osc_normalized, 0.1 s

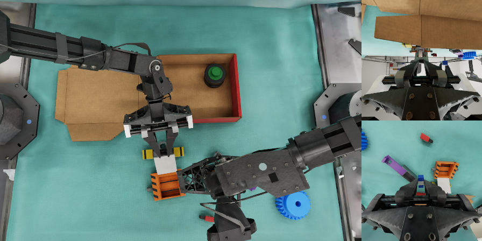R -138 -69 90, 2 2 -100, -19 98 2, 17. L -83 38 80, -76 -11 -64, 14 -99 -1, 15. Camera -140 10 680, 21 -2 -98, -1 -100 2

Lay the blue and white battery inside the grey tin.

[0.026, -0.061, 0.003, -0.006, 0.000, 0.259, 0.92, 0.000, 0.000, 0.000, 0.000, 0.000, 0.000, 1.00]
